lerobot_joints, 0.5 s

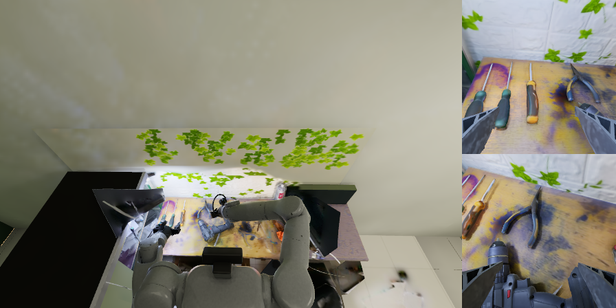R joints -7 -73 -31 -87 131 8 -29, 455 80 128, 37 39 -84, 41 -88 -23, 77. L joints 122 -69 -111 -116 -26 38 -14, 374 332 153, 79 -9 -60, -4 -99 11, 78. Camera -103 -43 1277, 67 4 -74, 3 -100 -3
{"right_j1.pos": -7.0, "right_j2.pos": -73.1, "right_j3.pos": -30.8, "right_j4.pos": -86.8, "right_j5.pos": 131.5, "right_j6.pos": 8.2, "right_j7.pos": -29.2, "right_grip.pos": 98, "left_j1.pos": 122.3, "left_j2.pos": -69.1, "left_j3.pos": -111.5, "left_j4.pos": -116.1, "left_j5.pos": -25.9, "left_j6.pos": 37.6, "left_j7.pos": -13.7, "left_grip.pos": 99}

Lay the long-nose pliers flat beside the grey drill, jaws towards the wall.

{"done": true}
